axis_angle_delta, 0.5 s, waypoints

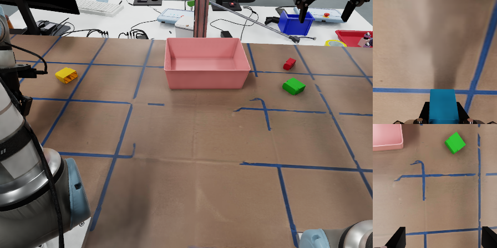R 474 -272 359, 7 -9 -99, -3 -100 9, 88. L 354 546 70, -47 -1 -88, 2 -100 0, 31. Camera -73 11 588, 67 3 -74, 6 -100 1

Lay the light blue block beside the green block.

left position: 8.6 -13.2 1.2; rotation: 0.27 -0.39 0.88 31.0; gripper: 0.0
